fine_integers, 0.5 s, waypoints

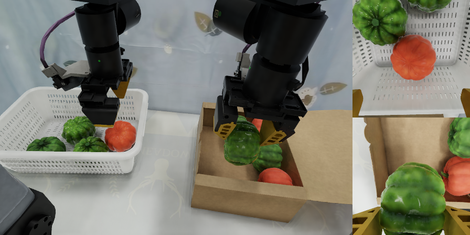R 173 -81 163, -1 6 -100, -4 -100 -6, 52. L 254 170 130, -1 1 -100, 100 8 -1, 92. Camera -70 16 405, 75 5 -66, 9 -99 3
17334,-8075,16262,-30821,654,155,5181,25419,16997,13001,-21205,-22954,48,9249

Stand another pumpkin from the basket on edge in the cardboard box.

16107,-8739,9123,-30825,559,82,4120,25544,16841,6283,-21206,-22975,66,9300
